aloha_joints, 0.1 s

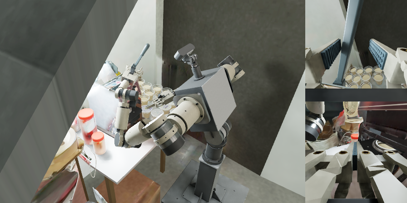R joints 156 -104 18 103 1 -55 -148, 335 101 246, 46 85 -25, 88 -48 0, 0. L joints -159 -92 130 -116 -44 48 18, 473 31 475, 32 -94 9, -90 -33 -28, 51. Camera -393 1072 1117, 48 -67 -56, -81 -58 0
[-2.775, -1.601, 2.272, -2.030, -0.775, 0.834, 0.316, 0.67, 2.730, -1.822, 0.306, 1.793, 0.017, -0.961, -2.583, 0.00]

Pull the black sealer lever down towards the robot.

[-2.768, -1.574, 2.282, -2.035, -0.818, 0.813, 0.387, 0.63, 2.730, -1.822, 0.306, 1.793, 0.017, -0.961, -2.583, 0.00]
